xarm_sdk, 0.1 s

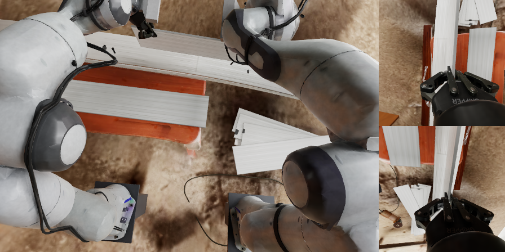R 633 -182 278, 19 2 -98, 98 -3 19, 9. L 662 164 275, 19 -28 -94, -98 3 -20, 9. Camera 90 -23 948, 28 2 -96, 8 -100 0
right.set_servo_cartesian([632.8, -182.0, 277.9, 169.0, -1.6, 88.5])
right.set_gripper_position(83)
left.set_servo_cartesian([662.3, 164.4, 274.8, -167.9, -15.5, -94.9])
left.set_gripper_position(85)

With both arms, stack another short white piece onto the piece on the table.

right.set_servo_cartesian([642.8, -87.4, 283.0, 167.4, -1.7, 87.6])
right.set_gripper_position(0)
left.set_servo_cartesian([664.8, 258.7, 271.9, -166.8, -14.8, -96.6])
left.set_gripper_position(4)
